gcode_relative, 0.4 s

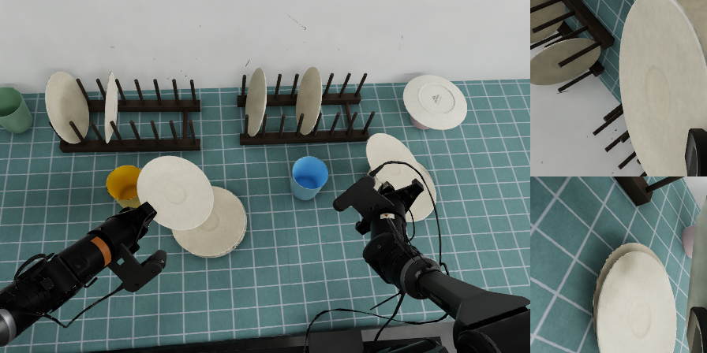R 321 -337 135, 76 -32 -57, 30 -60 74, 3. L 279 117 156, 64 -44 -63, -26 65 -72, 3. Camera -1 -6 910, 42 -11 -90, -7 -99 9

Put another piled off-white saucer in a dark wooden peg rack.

T1 G91 G1 X16.5 Y25.4 Z38.3 A15.4 B-2.7 C2.0 S0.0
T2 G91 G1 X18.9 Y30.5 Z33.5 A13.2 B-4.3 C0.1 S0.0
